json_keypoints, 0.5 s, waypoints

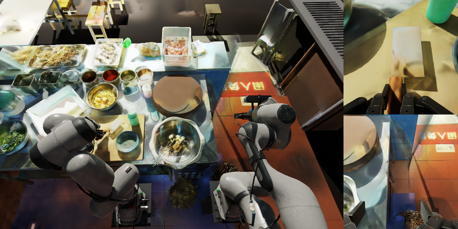R 347 -362 391, 48 1 -88, -2 -100 -2, 89. L 430 535 60, 40 -34 -85, -61 -79 3, 24. Camera -122 49 1249, 50 -1 -87, -3 -100 0
{"right": {"points": [289.9, -363.1, 496.3, 348.2, -307.5, 392.0, 346.2, -416.6, 389.8]}, "left": {"points": [381.2, 576.3, 161.3, 416.3, 517.9, 60.1, 443.3, 553.0, 58.9]}}

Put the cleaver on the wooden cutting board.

{"left": {"points": [391.7, 581.5, 141.3, 434.9, 532.9, 39.9, 447.7, 548.5, 39.9]}}
